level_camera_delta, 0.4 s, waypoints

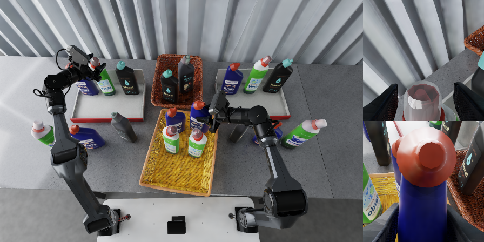R 81 708 373, -80 51 30, 35 -1 94, 41. L -354 675 608, 39 35 85, 80 33 -50, 57. Camera 926, 1 90 44, 100 -1 0

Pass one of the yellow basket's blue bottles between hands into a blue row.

R508457558512530490459 L488489448498504500508
